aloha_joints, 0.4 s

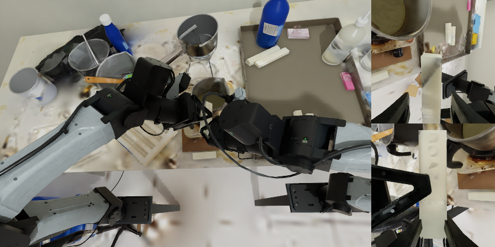R joints 67 71 50 -22 6 77, 171 8 235, 41 61 -68, -9 -71 -69, 23. L joints -38 79 59 -34 28 -48, 214 21 238, 9 -70 -71, -7 -71 70, 45. Camera -8 8 727, 39 10 -92, -5 -99 -14
[-0.664, 1.373, 1.031, -0.589, 0.493, -0.841, 0.46, 1.178, 1.239, 0.868, -0.379, 0.112, 1.341, 0.24]

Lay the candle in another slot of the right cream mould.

[-0.664, 1.373, 1.033, -0.590, 0.496, -0.829, 0.06, 1.177, 1.238, 0.867, -0.378, 0.111, 1.341, 0.10]
